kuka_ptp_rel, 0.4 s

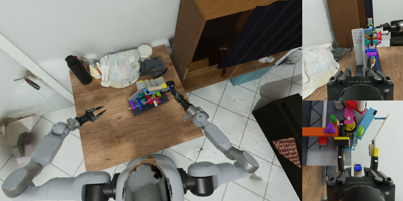R joints -57 32 -7 100 -41 6 18, 567 -188 189, 82 57 2, -3 0 100, 33. L joints 67 -3 6 -91 -66 -30 42, 461 289 173, 51 -82 -25, -86 -49 -13, 30. Camera 78 -21 1264, 36 -2 -93, -8 -100 -1

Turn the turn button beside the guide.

R: PTP_REL {A1 -6.11, A2 -6.26, A3 1.51, A4 2.98, A5 1.89, A6 -0.50, A7 5.48}
R: GRIP(33.8)
L: GRIP(29.2)
